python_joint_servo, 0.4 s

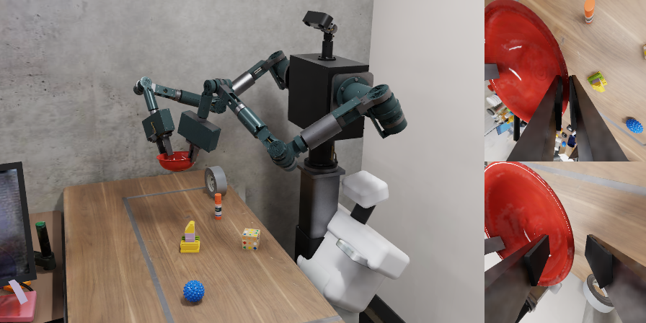R joints -32 95 91 -51 27 114 -7, 590 -134 282, -15 45 -88, 32 -82 -48, 40. L joints -145 -104 148 -79 -38 99 77, 523 -8 297, 18 -23 -95, -52 80 -30, 6. Camera 944 1675 914, -32 -88 -34, -94 34 0
right.servo_j([-0.555, 1.653, 1.583, -0.892, 0.473, 1.992, -0.120])
right.gripper.move(0.040)
left.servo_j([-2.532, -1.811, 2.589, -1.381, -0.663, 1.734, 1.343])
left.gripper.move(0.006)

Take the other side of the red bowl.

right.servo_j([-0.541, 1.642, 1.594, -0.891, 0.488, 2.007, -0.123])
left.servo_j([-2.532, -1.811, 2.589, -1.381, -0.663, 1.734, 1.340])
left.gripper.move(0.000)
